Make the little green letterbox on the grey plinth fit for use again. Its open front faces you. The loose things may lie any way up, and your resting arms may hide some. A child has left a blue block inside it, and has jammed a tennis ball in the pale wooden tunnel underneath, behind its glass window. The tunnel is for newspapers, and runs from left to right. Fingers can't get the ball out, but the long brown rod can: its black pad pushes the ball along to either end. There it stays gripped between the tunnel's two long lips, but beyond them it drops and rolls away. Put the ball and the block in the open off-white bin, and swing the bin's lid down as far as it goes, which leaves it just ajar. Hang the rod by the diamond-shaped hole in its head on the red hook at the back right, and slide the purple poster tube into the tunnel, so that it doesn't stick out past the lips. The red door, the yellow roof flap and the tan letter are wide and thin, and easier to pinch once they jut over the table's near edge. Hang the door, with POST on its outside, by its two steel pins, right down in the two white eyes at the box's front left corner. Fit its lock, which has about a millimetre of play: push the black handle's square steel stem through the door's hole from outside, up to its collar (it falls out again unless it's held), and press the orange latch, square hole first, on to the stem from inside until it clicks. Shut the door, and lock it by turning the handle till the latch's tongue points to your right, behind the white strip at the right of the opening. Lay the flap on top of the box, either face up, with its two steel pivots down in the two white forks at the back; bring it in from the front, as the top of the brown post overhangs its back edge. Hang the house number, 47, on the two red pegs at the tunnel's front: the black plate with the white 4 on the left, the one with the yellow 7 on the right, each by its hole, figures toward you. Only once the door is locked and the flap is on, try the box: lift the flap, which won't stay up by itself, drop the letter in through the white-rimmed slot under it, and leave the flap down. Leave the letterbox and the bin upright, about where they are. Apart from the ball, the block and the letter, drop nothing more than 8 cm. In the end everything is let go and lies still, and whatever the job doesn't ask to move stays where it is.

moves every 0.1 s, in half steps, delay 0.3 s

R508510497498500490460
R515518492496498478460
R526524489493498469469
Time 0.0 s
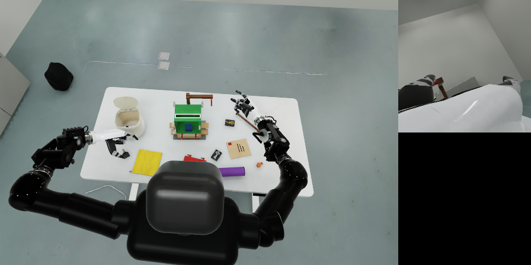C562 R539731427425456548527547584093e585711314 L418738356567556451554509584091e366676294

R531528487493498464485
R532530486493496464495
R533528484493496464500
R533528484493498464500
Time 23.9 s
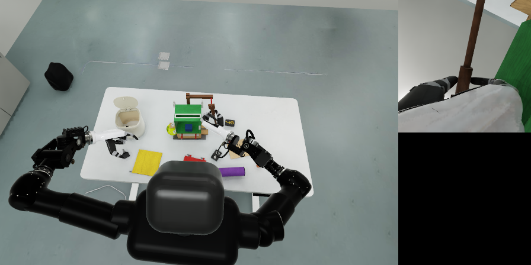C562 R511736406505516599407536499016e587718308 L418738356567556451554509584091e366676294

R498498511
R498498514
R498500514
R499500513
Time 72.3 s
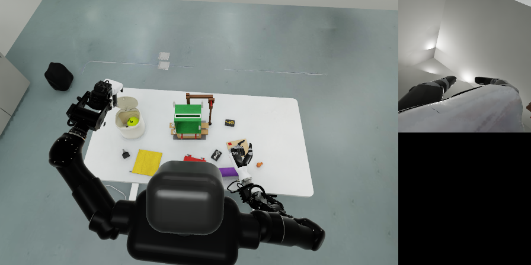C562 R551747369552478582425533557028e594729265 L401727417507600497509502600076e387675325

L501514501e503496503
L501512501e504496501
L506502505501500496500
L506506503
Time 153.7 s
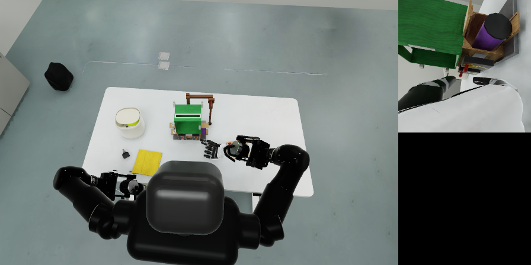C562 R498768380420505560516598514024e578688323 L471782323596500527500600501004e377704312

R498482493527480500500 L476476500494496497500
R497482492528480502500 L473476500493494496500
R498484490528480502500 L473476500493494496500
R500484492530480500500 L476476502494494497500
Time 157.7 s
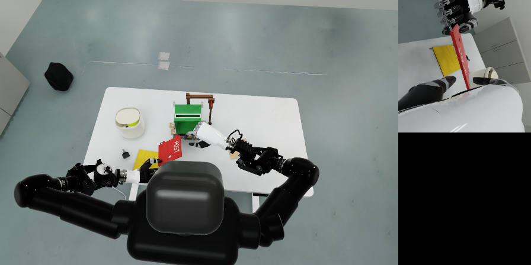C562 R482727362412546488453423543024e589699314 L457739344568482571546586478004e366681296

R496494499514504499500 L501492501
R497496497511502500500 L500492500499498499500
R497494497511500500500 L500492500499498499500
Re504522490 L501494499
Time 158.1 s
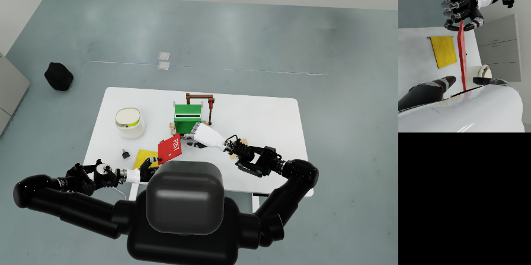C562 R480725361414551497450418529024e589701313 L457737345566482573548585478004e366680296

Re505522488
hold
hold
hold
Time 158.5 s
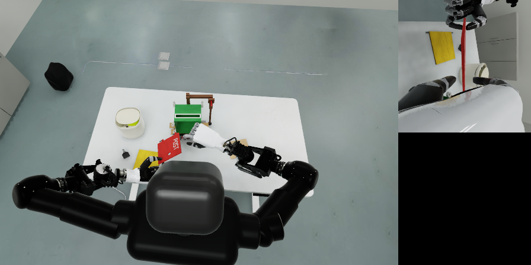C562 R479724361414552501450417524024e590703313 L457736346565482573549584478004e366680295

hold
hold
R490510499500500503500
R479518500499500507500
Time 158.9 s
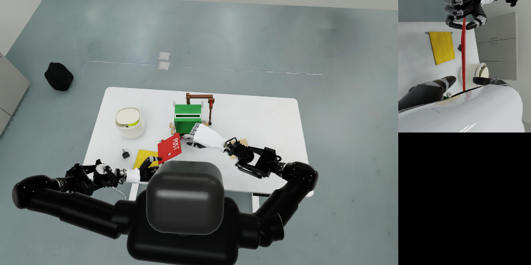C562 R479724361414551501450417524024e589705312 L457736346565482573549584478004e366679295

R473522503497500506500
R475520501e481552497
R483512501e490550488
R487510502
R487510502
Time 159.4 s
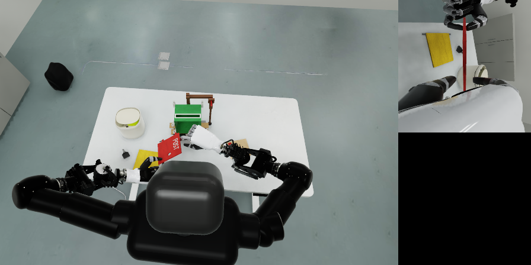C562 R475727360413549500452415524024e587709313 L457736346565482573549584478004e366679295

R486508503
R487508502e488538486
R489508500e488544484
R490508502
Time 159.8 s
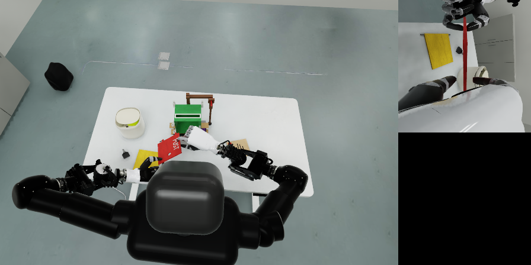C562 R472729360413549500453415524024e585715312 L457736346565482573549584478004e366679295

R490508502
R493504502500500503477
R497502503499500501477e495514493
Re498512493
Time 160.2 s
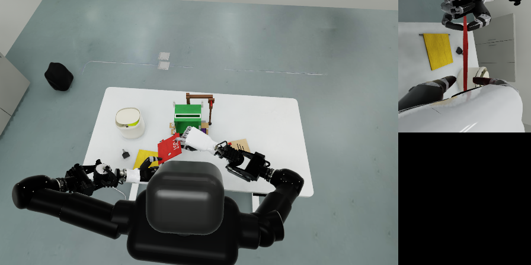C562 R470730360413549500453415524024e583721310 L457736346565482573549584478004e366679295

hold
hold
hold
hold
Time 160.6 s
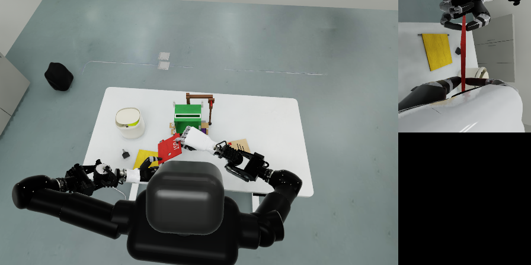C562 R469730361412548500453415524003e582723310 L457736346565482573549584477004e366679295

hold
hold
L500500500500500500520
L500500500500500500520
L500500500500500500511
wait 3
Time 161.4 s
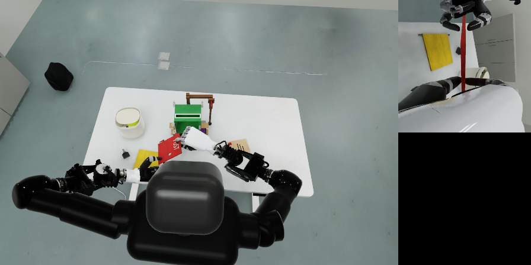C562 R469731361412548500453415525003e582723310 L457736346565482573549584478015e366679295

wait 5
L491502492
L484506482
L479510478
Re497520486 L485506486
Re495524485 L485506486
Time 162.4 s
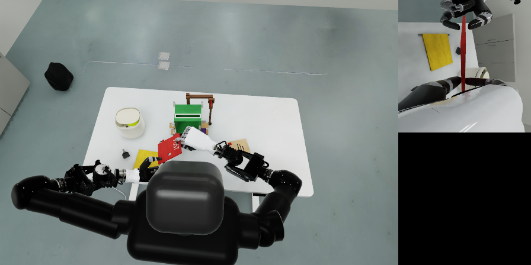C562 R469731361412548500453415525003e582723310 L456736345566481573549584478015e366679294

L482508481
L481508482
L482508484
L482508484
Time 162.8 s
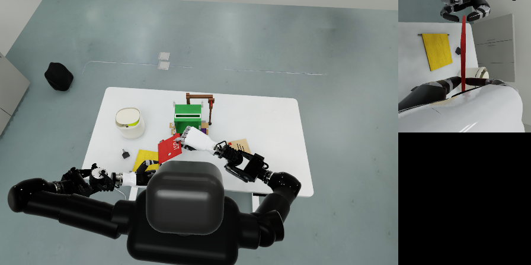C562 R469731361412548499453415525003e581725308 L453737341566481573549584478015e365677292

R499500507504500490500e497506497 L488506489
R496498516506498478500e499490510 L494504497
R498494511504500487500
R496492510506498484500
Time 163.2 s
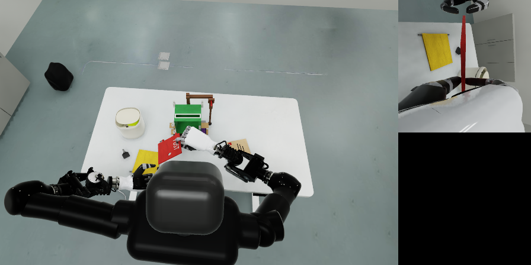C562 R469731361413550500452416524003e581725309 L450738338566481573549584478015e365676290

R498500514507498474500
R498494514508498480500
R498498511507496477500
R495502512510496468500
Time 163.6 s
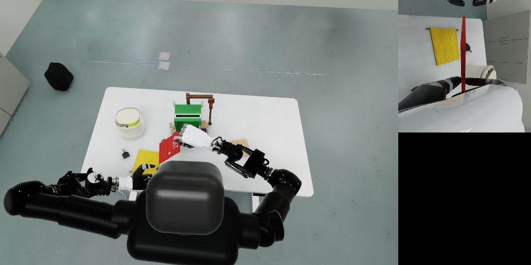C562 R468731363421561500440423521004e581722311 L450738338565481573549584478015e365676290

R498496509508498480500
R495494506509496481500
R495502506510494471500
R493496505506496481500
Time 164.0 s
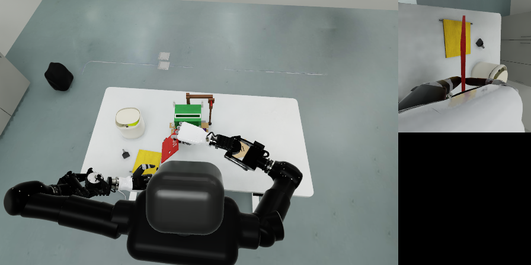C562 R467731365433574502427434515004e580715317 L449738338565482573549584478015e365676290

R495496506508496480500
R495502506510496471500
R493496505509496481500
R493498502512496481500e487456518
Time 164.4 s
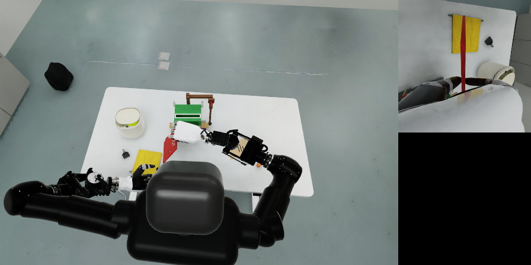C562 R466732366445584504417445510004e578708321 L449738338565482573549584478015e365676290

R496504504513496471500e477442522
R493496505516496468500
R492496506517496470500
R493498505517494472500
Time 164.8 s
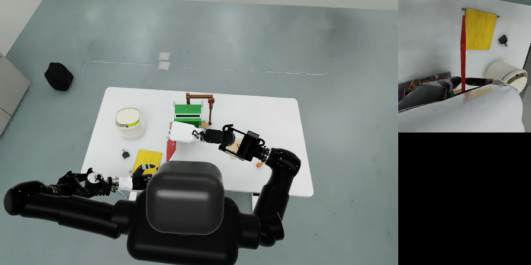C562 R465733366461592509408460504004e574700325 L449738338565482573549584478015e365676290

R493498505514496475500
R493500505513498477500e466450510
R493500505513496480500e468450508
R496500507512498484500
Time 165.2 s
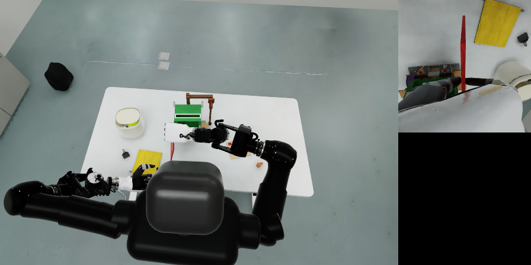C562 R464734367481596519402481498004e568690328 L449738338565482573549584478015e365676290

R496500507509498484500
R497500506507498487500
R497500503507500490500
R500500503504500496500e490480499
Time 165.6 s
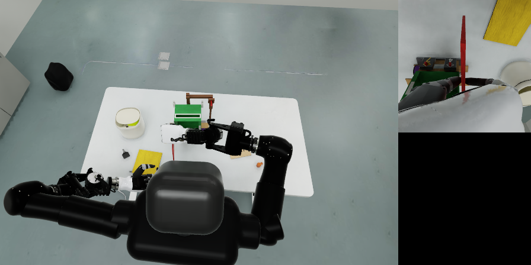C562 R463735368494596527400495495004e562683330 L449738338565482573549584478016e365676290

Re496484499
R502498504
R502498504
hold
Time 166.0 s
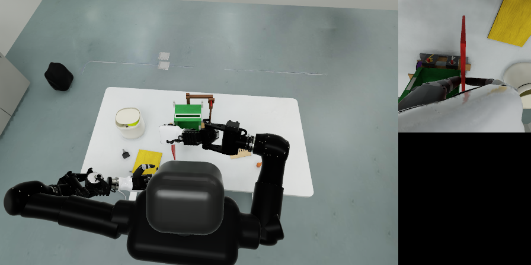C562 R463735368499596530400501493004e559679330 L449738338565482573549584478016e365676290

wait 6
R500500506
R500498511499502501500
R499498510
R497498506500502500500
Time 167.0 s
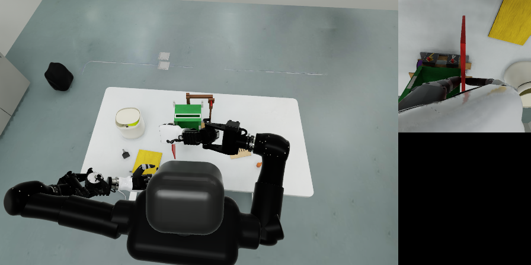C562 R463735369499595530400501494004e559679330 L449738338565482573549584478016e365676290

R496498507
R496500507
R497504506499500501500
R499508501e496490499
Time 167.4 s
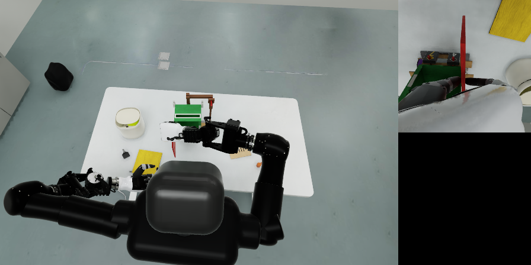C562 R463734371499596530400500496004e559679330 L449738338565482573549584478016e365676290

R499512499e496488499
R499508501
R499510499
R499510499
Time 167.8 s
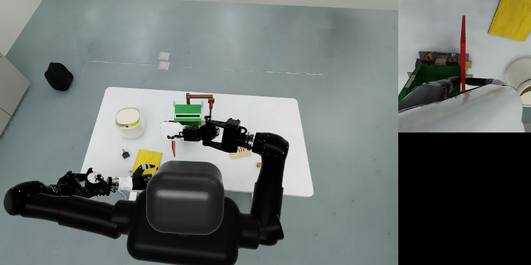C562 R463735372498596529400499496004e559678330 L449738338565482573549584478016e365676290

R499512499
R499514499
R499512499
R500512500
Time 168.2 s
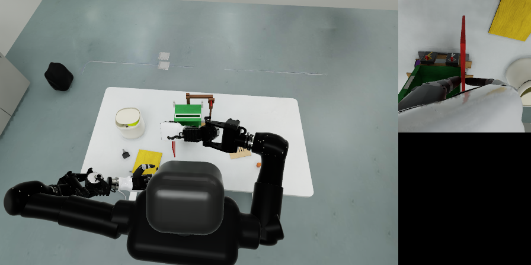C562 R463736372498596529400499496004e558678330 L449738338565482573549584478016e365676290

R500512500
R500508500
R500504500
hold
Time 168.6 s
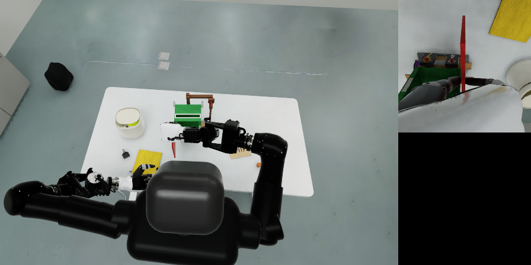C562 R463738372498596529400499496004e558679330 L449738338565482573549584478016e365676290

hold
hold
R500500500
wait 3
R500500500500500500522
R500500500500500500522
R500500500500500500512
hold
hold
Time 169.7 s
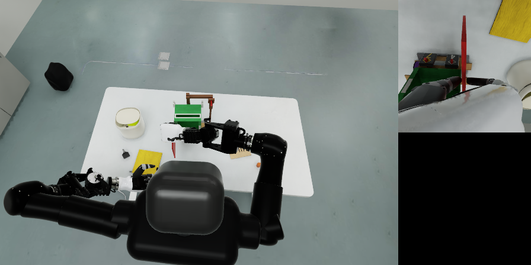C562 R463739372498596529400500496011e558679331 L449738338565482573549584478016e365676290

hold
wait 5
R499498499 L495508506497494497532
R499496499 L489516512493490496532
R501496499 L489520515491488495515
